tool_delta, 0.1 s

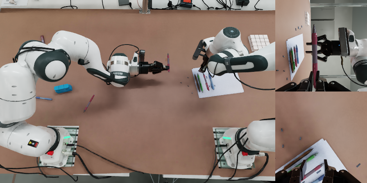R 412 943 474, 0 100 1, 47 -1 88, 40. L 181 892 448, 100 0 -1, 0 -100 0, 9. Camera 1038, 0 95 32, 100 0 0

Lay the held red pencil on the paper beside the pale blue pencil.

R540481467502500528501 L500500500500500500491
